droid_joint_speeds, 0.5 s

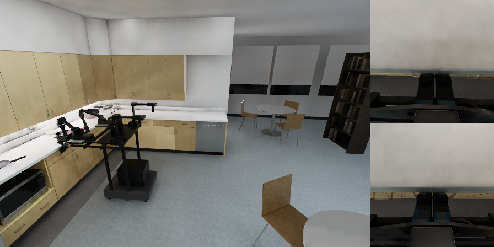R joints 11 68 31 8 -54 3, 385 -246 -102, 69 0 -72, 0 -100 -1, 0. L joints -23 67 28 -19 -51 -1, 390 193 -105, 69 -1 -72, -1 -100 0, 0. Camera -1610 2239 1136, 10 -94 -33, -99 -11 0

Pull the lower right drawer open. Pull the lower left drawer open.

[0.05, 0.00, 0.23, -0.01, 0.03, 0.07, 1.00, -0.09, -0.03, 0.23, -0.01, 0.06, -0.11, 1.00]
